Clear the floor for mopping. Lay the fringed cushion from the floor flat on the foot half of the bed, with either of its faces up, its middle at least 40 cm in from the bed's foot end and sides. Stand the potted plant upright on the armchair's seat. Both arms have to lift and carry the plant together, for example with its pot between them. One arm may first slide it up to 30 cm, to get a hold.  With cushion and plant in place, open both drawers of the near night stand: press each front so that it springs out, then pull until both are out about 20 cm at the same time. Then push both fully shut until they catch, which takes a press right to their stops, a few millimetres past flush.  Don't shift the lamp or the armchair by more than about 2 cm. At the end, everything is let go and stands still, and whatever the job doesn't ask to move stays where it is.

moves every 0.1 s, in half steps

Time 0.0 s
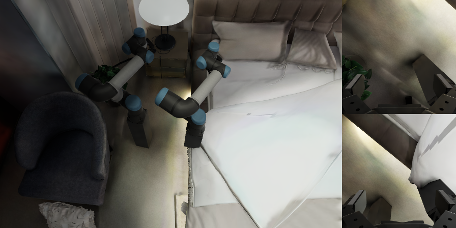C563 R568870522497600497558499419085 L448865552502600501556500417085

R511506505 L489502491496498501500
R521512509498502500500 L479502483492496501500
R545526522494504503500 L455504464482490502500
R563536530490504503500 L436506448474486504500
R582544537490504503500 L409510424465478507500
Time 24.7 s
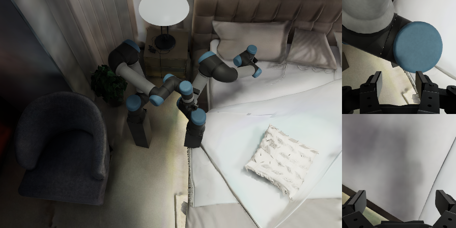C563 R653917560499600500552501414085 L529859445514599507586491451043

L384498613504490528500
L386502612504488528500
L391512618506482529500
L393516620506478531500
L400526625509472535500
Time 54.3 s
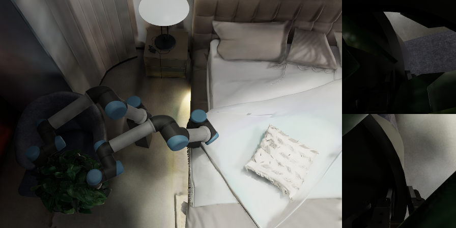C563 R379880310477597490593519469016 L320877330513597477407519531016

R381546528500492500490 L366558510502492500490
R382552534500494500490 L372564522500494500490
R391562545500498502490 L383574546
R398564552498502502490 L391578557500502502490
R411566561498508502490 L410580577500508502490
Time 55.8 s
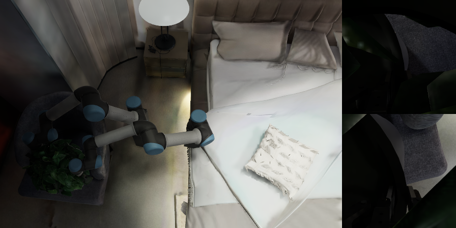C563 R336923340476597494587519454016 L281921369509597476413520546016

R491518507498504502490 L488528518
R495514505 L489526512
R495514505 L491524511500502502490
R496512503 L491524509
R496512503 L491522509
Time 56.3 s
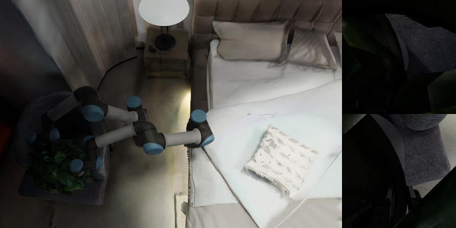C563 R335928340475597494586519453016 L280925370509597476413519546016

R496504503 L491516507
L493510505
R498498502500500500539 L493510507500502500540
R498498502500500500539 L493510507500502500540
R498498502500502500539 L493510505500502500540
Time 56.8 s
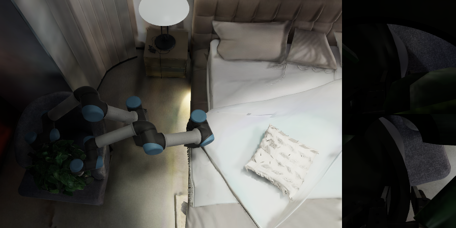C563 R335928340475597494586519453033 L280926370508597475414519547031

R498498500500502500528 L495510505502500500530
R498498500500500500516 L497508505502500500519
L498506502502500500507
hold
hold
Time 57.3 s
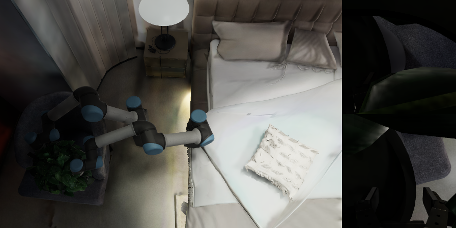C563 R335928340475597494586519453056 L279927371508597476414519547055

hold
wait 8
R502488502 L500486502
R506476503 L499474506
R510454503 L496454513
R513440504 L494442515
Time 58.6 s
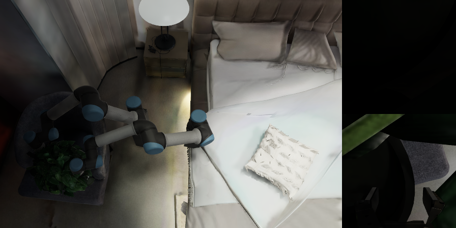C563 R336924341475597494586519453056 L279922372509597476414519547055

R529430494504500501500 L492426531496502499500
R546426486510500501500 L490418546494504497500
R582428463522496501500 L489412582487510492500
R606434447530494500500 L489412609483514490500
R630440434537490503500 L490420637474518489500
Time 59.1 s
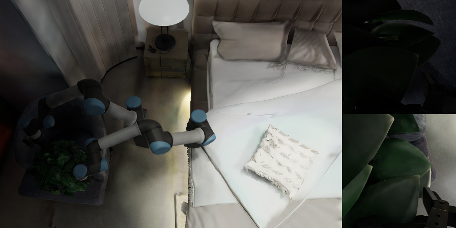C563 R351911335476597508587525458056 L278905388513594468418528550055

R636444433539490505500 L493426644472520490500
R643444436539488507500 L500434649469524492500
R643446440540486509500 L502436649467526494500
R634460459521486503500 L506440651468526502500
R624476477501486496500 L508440650469526506500
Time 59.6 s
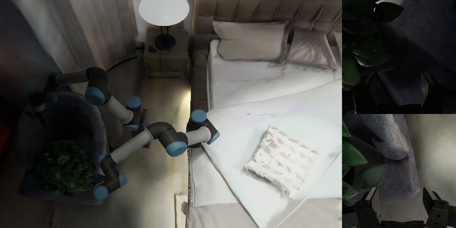C563 R382902323471591530590537475056 L278891421508582444430545555055

R591514518472488486500 L515442651472526514500
R567542545457490480500 L519442651474526518500
R533554562453494480500 L525446652483524526500
R518544556458496486500 L531446651488522530500
R505530540469496492500 L539454650499518538500
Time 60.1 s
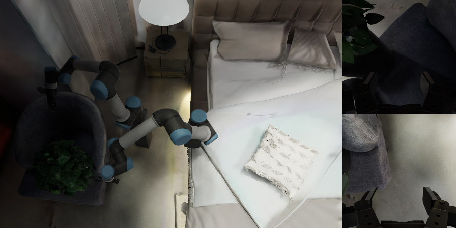C563 R393913333483598500595517473056 L282879456483571432433542561055

R506518527477498495500 L543458650508516541500
R504504512490498497500 L553472650520514546500
R503496506 L557482652524514545500
R502492500 L565500649530512542500
R500490500 L566512646533512538500
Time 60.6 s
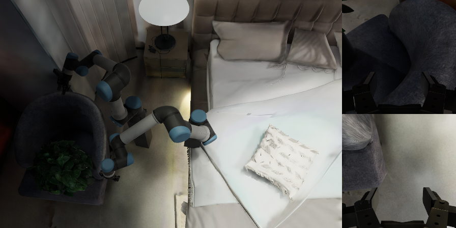C563 R394915336485599493595513473056 L295875490452570448431507572055

R500490500 L572530642533512532530
R500494500 L575542637530514528530
L580556628526516525529
L584560624525516521517
L587568617523516519506
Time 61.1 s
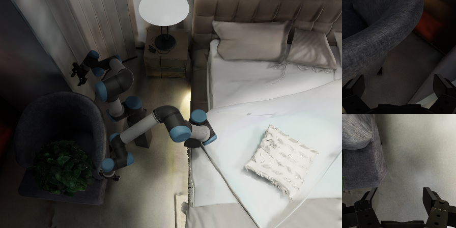C563 R394914336484598493595513473056 L312887520433568470441477578085

L590572613521518517500
L595578604520518515500
L598578600520520513500
L602580595522518511500
L605582591522520511500
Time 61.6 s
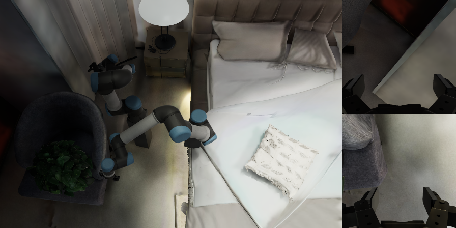C563 R394914336484599492595513473056 L334904544423563491456459580085

L609584586523518507500
L612584582525518505500
L616584577526514500500
L617584573528514498500
L618584569529512492500
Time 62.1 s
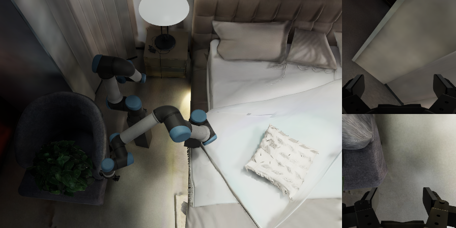C563 R394914336484599492595513473056 L360924563423562513467442574085

L622584566531510488500
L626586562532508484500
L627586557532506482500
L626586551531504478500
L628584549531502474500
